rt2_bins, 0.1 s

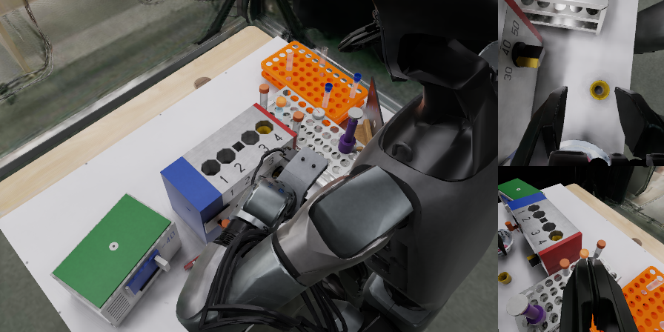R 252 -169 259, 50 76 -41, 83 -56 -2, 0. L 135 40 106, 6 -56 -83, -99 -13 1, 43. Camera -75 345 773, 41 -36 -84, -66 -75 0

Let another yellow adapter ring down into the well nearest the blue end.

0 128 128 128 128 128 128 255 126 129 124 129 128 128 119
